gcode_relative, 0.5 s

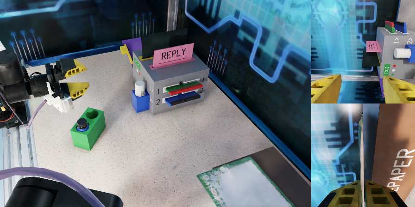R 416 -423 115, 99 13 -9, -9 -2 -100, 1. L 228 92 221, 100 -2 0, 0 -1 -100, 49. Camera 160 -514 658, 32 67 -67, 91 -41 3

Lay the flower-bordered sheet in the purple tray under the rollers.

T1 G91 G1 X0.4 Y0.3 Z0.6 A0.0 B-0.4 C0.0 S0.0
T2 G91 G1 X0.0 Y0.0 Z0.0 A0.0 B0.0 C0.0 S50.4
